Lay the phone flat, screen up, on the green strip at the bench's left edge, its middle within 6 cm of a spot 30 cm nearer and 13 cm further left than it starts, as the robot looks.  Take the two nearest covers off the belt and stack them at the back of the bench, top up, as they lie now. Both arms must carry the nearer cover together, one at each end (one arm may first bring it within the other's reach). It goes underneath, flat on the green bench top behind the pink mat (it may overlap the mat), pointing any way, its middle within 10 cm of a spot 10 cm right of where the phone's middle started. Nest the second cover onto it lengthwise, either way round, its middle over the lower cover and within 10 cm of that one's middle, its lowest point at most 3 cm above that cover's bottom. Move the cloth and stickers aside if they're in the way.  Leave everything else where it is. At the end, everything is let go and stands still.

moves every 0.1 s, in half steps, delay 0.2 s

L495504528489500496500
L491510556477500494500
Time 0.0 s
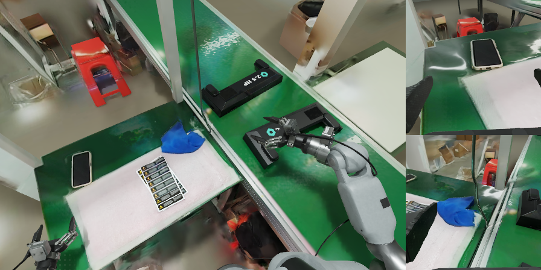C558 R543668358421524556558499582101e632688239 L365709285475529592597500526100e417715138

L489500573474500495500e360406549
L489504573472500495500e347358544
L485514567470500496500
L484514569470500496500
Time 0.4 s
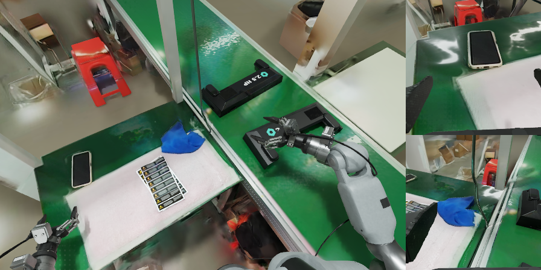C558 R543668358421524556558499582100e632688239 L364710297477546586596498527100e400704147

L484512569473500497500e414376589
L478512569473498497500e428378596
L475518572475498498500e445390604
L472516575475498498500e457394610
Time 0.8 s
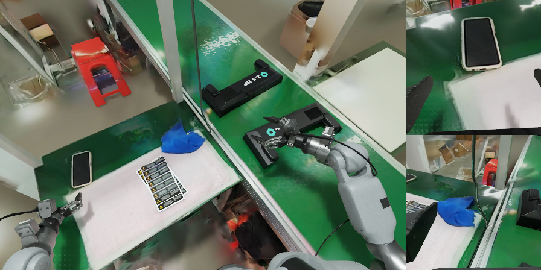C558 R543668358421524556558499582100e632688239 L363714310480561577596498527100e382681161

L477508549483498500500e474422574
L475504540489498502500
L482514538488498498500
L492516542489500496500e494450566
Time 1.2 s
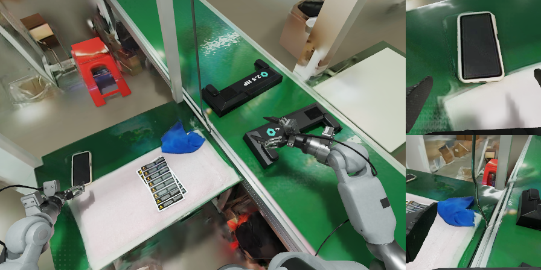C558 R543668358421524556558499582100e632688239 L359716320480570569596500528100e375666177

L488504523494500500500
L486502516495498502500
L493508519494498500500
L498508523494500498500e502466537
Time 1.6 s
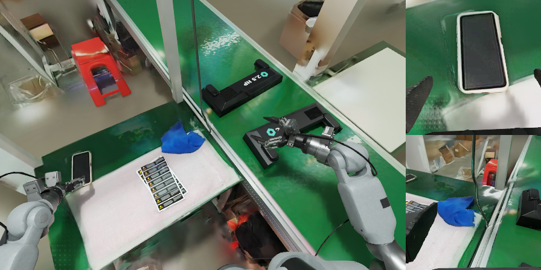C558 R543668358421524556558499582100e632688239 L358718326481574564596500528100e374659186

L494504517494500498500e502464530
L489502513
L494502511
L497506509496500501500e503472520
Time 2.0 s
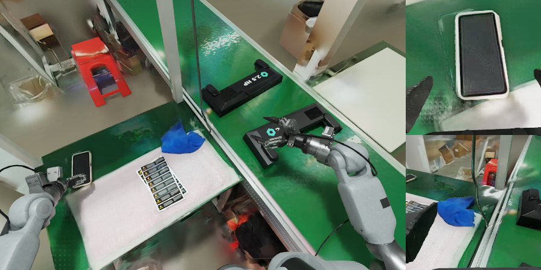C558 R543668358421524556558499582100e632688239 L358720330482576562596499528100e375654192

L498506512e505462527
L493500513496500501500
L492500504
L496500501
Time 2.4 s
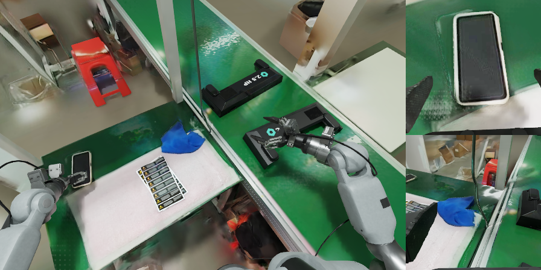C558 R543668358421524556558499582100e632688239 L358721332483578560596500528100e375651195

L500500500
hold
L496522518
L493542533
L489556537
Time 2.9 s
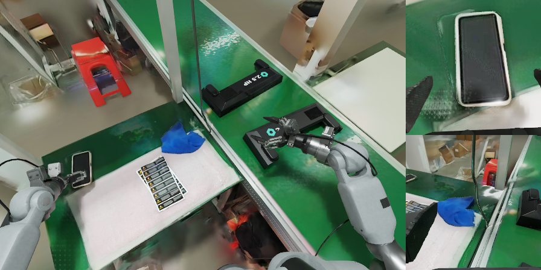C558 R543668358421524556558499582100e632688239 L357721334483578560596500528100e376650198

L486556533e512496551
L485548531e513490547
L484542526
L484532522
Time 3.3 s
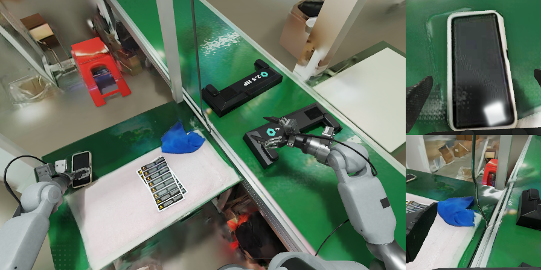C558 R543668358421524556558499582100e632688239 L356732341483578560596499527100e378652206

L490532518
L491526514e510492527
L493520513e510486525
L492512506
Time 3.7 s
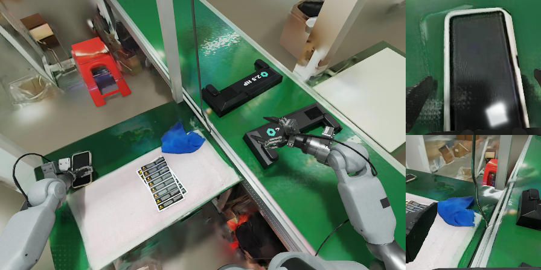C558 R543668358421524556558499582100e632688239 L354737345483578560596499528100e379652212

L492506506
L497504503500498500460
L499502502500500500460e506484508
L502502501500500500460e504482508
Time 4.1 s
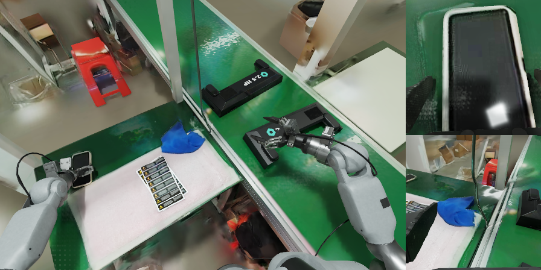C558 R543668358421524556558499582100e632688239 L353738347482578559596500528093e381650215

L499504497499500502460
L500502500500500500460
L500502500500500500460
hold
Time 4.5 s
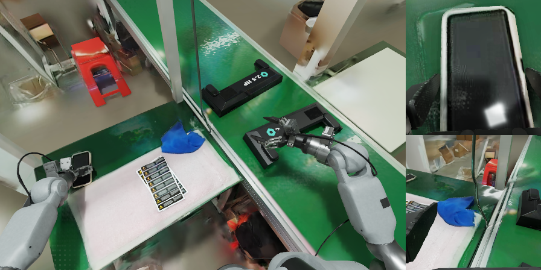C558 R543668358421524556558499582100e632688239 L353738347483578560596500528087e381649216

hold
L501482496
L503462492
L503448492
L499442496
L503454497e501462490
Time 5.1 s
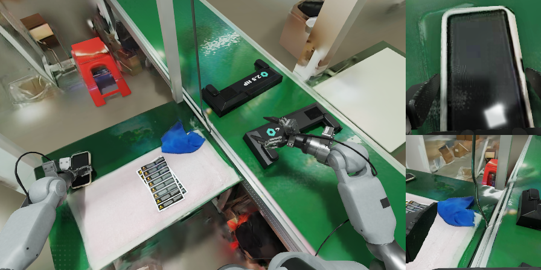C558 R543668358421524556558499582100e632688239 L354734345483579559596500529088e381646215

L503464499e504464495
L498480499
L501490503
L503496503
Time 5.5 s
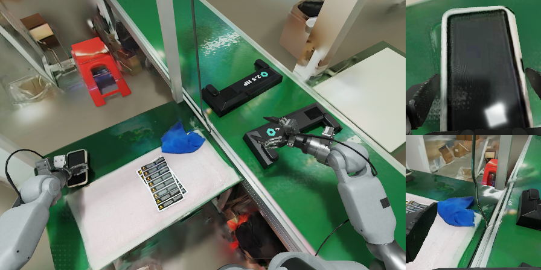C558 R543668358421524556558499582100e632688239 L353728344482579559596500529088e381641213

L505494504
L505494504
L503494503
L501494503
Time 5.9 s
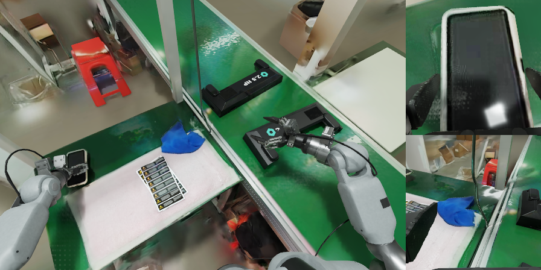C558 R543668358421524556558499582100e632688239 L354728344483579559596500529087e381641213

L499494502
L499496502
L499496502
L499496502
L497496501
L497496501
L499496502
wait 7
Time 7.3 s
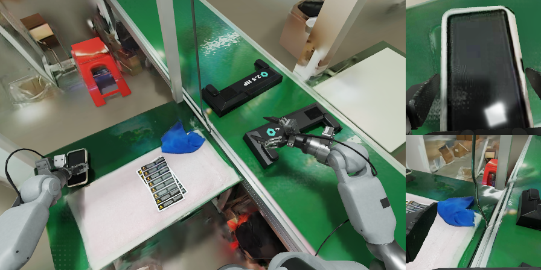C558 R543668358421524556558499582100e632688239 L354727344483579559596500528087e380641211

hold
R525510509499504497500 L502502471500498500490
R548518515498508495500 L505502443500494500490
R565522521496512494500e514462473 L509504425500492500490
R565524521494512494500e516448472 L516506425500494500490
R566528523494512492500 L519506426501496498490
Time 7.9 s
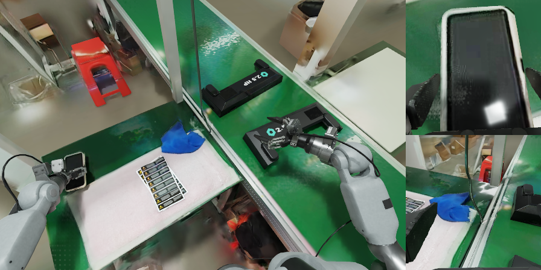C558 R550670361424526559561499579100e633686237 L354727335479578559594500533087e379640204

R564526522494512494500 L515506427499494497490
R565524521496512494500e508460482 L515506427498494499490e495490437
R565524521496510494500e511452481 L517504428500494500490
R567528521494512492500 L516506425500494500490
